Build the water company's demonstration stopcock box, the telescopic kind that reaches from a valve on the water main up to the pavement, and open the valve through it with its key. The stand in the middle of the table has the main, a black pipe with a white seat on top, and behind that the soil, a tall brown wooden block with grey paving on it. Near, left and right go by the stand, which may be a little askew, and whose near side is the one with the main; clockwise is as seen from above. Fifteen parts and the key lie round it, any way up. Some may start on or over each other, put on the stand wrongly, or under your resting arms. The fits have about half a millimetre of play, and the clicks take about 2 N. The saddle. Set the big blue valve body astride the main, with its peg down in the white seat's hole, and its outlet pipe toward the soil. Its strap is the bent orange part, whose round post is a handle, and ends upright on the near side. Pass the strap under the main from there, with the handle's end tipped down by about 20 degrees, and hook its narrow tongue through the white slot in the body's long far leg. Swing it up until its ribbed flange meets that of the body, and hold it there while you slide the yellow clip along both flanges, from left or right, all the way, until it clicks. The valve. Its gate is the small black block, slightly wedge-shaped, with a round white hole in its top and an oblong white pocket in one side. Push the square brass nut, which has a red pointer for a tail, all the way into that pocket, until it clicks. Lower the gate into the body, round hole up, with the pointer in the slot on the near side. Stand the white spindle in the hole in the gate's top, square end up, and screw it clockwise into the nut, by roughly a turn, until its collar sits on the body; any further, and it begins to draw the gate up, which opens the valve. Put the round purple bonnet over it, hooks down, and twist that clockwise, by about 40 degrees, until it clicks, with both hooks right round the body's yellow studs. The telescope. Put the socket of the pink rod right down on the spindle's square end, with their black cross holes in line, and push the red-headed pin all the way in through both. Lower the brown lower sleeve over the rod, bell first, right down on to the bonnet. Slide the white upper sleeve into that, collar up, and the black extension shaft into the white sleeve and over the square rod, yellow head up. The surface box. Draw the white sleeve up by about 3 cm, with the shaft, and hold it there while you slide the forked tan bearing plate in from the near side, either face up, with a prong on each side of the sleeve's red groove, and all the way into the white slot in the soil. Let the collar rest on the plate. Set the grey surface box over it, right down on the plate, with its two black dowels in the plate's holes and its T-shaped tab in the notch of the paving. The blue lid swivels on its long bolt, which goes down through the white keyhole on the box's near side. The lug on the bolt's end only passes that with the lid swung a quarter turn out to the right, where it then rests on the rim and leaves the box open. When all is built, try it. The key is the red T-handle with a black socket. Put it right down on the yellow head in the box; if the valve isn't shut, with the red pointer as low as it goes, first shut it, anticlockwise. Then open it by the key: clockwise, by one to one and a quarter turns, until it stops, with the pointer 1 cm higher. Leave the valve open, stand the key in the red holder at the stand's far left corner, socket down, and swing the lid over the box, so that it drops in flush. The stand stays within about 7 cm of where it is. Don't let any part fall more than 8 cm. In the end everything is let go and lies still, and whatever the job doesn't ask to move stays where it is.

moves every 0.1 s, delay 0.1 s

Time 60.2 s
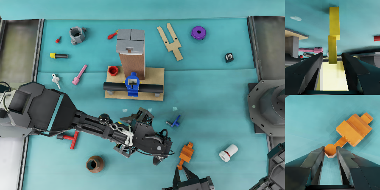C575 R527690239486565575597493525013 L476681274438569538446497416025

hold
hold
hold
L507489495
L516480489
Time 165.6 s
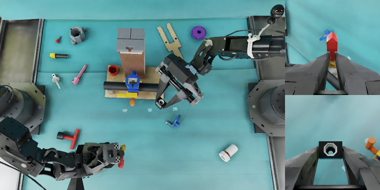C575 R507659284440554441432504573027 L483650248566575505425566490005

R460479470498491505490 L496491497504518517496
R469482478499493504490 L495491496505519519496
R480486488500496503490 L493492498506522522496
R488489494500498503490 L492495499508526525496
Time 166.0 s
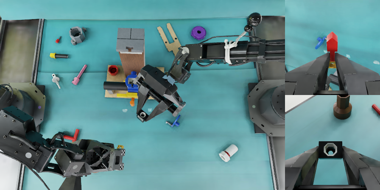C575 R495654274445550434425503566027 L481647248548588498414547518005

R493492496 L492494502509527527496
R494492497 L491494505510528527496
R494492497 L497497512508525524496
R494492498 L504499520507521521496
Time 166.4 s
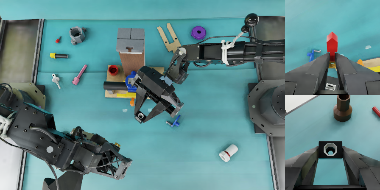C575 R494654274445550433424503565027 L477645250517599501417514554005

R496493497 L516504528503511512496
R497496497 L525508531500503505496
R498497499 L524508525
L519507517
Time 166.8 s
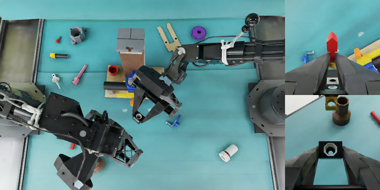C575 R493652273444549433424502565027 L482646260503600505424499565005

L513505509
L510503505
L507502502
L506501500
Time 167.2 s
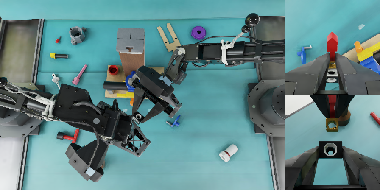C575 R493652273444549433424501564027 L485648265502600505424498565005

L504500499
L504499498
L503500498
L503500498
L502500499
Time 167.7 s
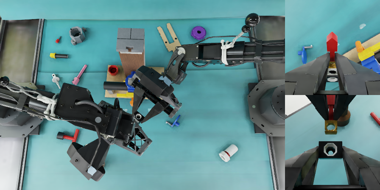C575 R493652273444549433424501564027 L486648265503600504424499565005

hold
hold
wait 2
L501499501499500501496
L501498503
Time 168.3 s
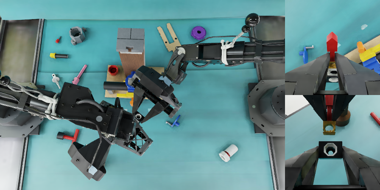C575 R493652273444549433424501564027 L487648264503600503424500565005

L502499504498500503496
L501499505498500503496
L501501505
L502501503
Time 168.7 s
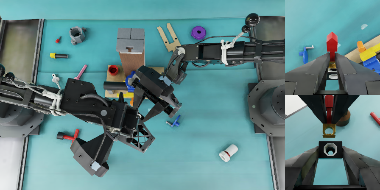C575 R493652273444549433424502565027 L488648266501600501424500565005

L501501502
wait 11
L500500501
L501500502
L501501502
L502501503
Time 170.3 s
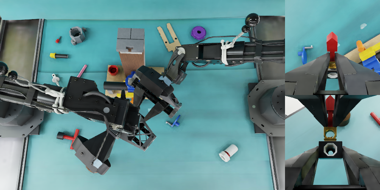C575 R493652273444549433424502565027 L488648267500600501424499565005

L503500503
L503501503
L504502504
L504502506
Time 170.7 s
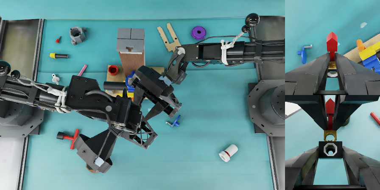C575 R493652273444549433424502565027 L489649268499600501424499565005

L505501506
L506502506
L505502505
L505501505
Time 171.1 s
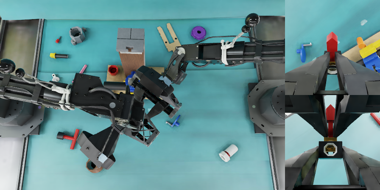C575 R493652273444549433424502564027 L490649269499600501424499565005

L504500504
L503501505
L503500504
L502500504
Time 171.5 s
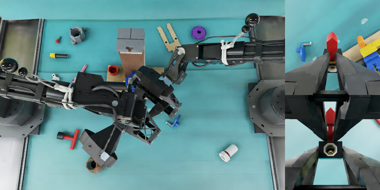C575 R493652273444549433424501564027 L491650270499600501424499565005

L502500503
L502499502
L501500502
L502500502
L501500502
L501500502
L501500502
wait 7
L499499498500500499519
L496498496500500499519
L498498497500500499513
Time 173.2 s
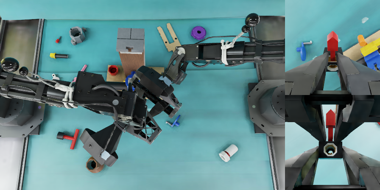C575 R493652273444549433424501564027 L491650270500600500424500565015

L499498500
L498499501
L497500499
L494497496
L491497492499500501500
L488496490
L487496488498500502500
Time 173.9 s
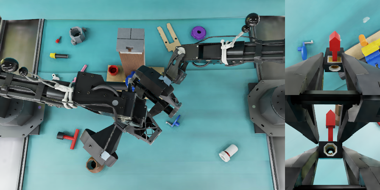C575 R493652273444549433424502565027 L491650270500600500424500565022

L487495486
L487495487
L488494487498501501500
L488495488
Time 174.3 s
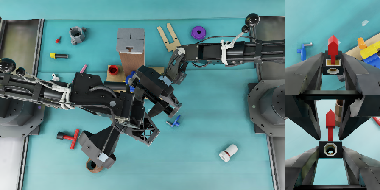C575 R493652273444549433424502565027 L490649269500600499424500565022

L491496491
L494497494
L494497494
L494497492
L494497493
L494497492
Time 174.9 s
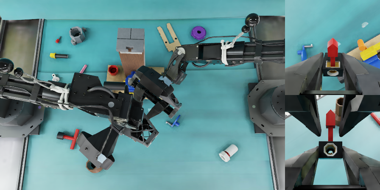C575 R493652273444549433424502565027 L489649268500600499424500565022

L495498494
L496497496
L497499497
hold
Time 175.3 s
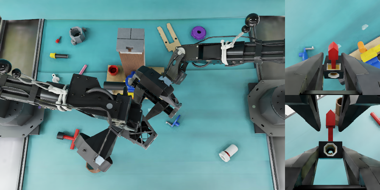C575 R493652273444549433424502565027 L489649267499600498424501565022

hold
hold
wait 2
L498500497
L496500495501500499500
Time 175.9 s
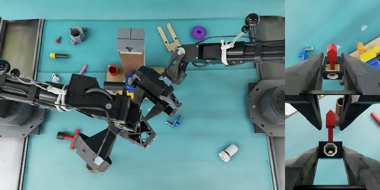C575 R493652273444549433424502564027 L488649267499600498424500565022

L496499495
L499500498
L503501502
L503502504
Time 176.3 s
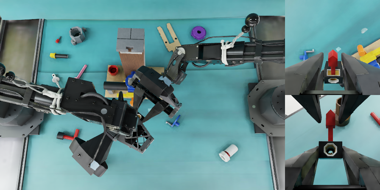C575 R493652273444549433424502564027 L487648265500600499424501566022

L503501504
L503501503
L503502503
L502502504
L502502504
L503501504
L503502503
L502502501
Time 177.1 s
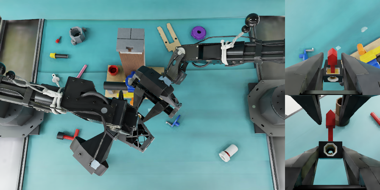C575 R493652273444549433424502564027 L487648266500600499424501565022

hold
hold
hold
hold
hold
